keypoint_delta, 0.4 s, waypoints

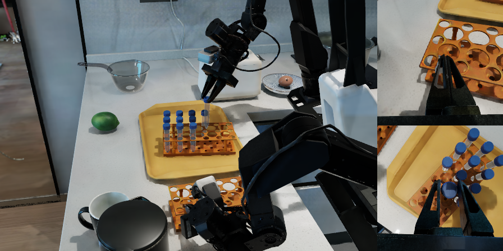R 56 479 962, -49 75 -45, -68 -1 73, 20. L 1 591 629, -46 30 84, 88 4 47, 0. Camera 658, 0 51 86, 100 0 0

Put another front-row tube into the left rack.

R554458366504497498515498478 L506511498502508499502509498
